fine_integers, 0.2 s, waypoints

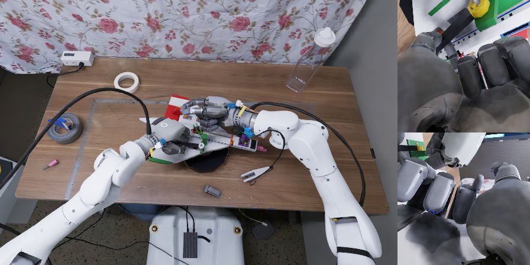R 506 50 343, -28 96 7, -62 -23 75, 20, tips -37 -152 231, -34 -179 232, -13 -144 135, 8 -147 132, 28 -154 129. L 462 48 193, 4 -22 -97, 98 -18 8, 7, tips -54 157 221, -55 172 222, -25 147 126, -5 154 128, 13 161 121. Camera 149 4 947, 43 0 -90, 2 -100 1
50607,4967,34263,-9380,17139,20386,2027,-3687,-15198,23113,-3368,-17910,23222,-1299,-14424,13493,791,-14686,13172,2849,-15402,12893,46246,4810,19263,22617,18767,-1612,695,-5425,15682,22088,-5522,17215,22169,-2484,14708,12589,-542,15366,12830,1272,16078,12064

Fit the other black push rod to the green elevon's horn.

50608,4970,34261,-9379,17139,20365,2293,-3645,-15277,23082,-3341,-17827,23191,-1299,-14424,13493,789,-14690,13165,2849,-15402,12893,46124,4647,19223,22759,18682,-1545,0,-5425,15659,22099,-5508,17185,22157,-2484,14709,12589,-543,15368,12826,1272,16080,12063
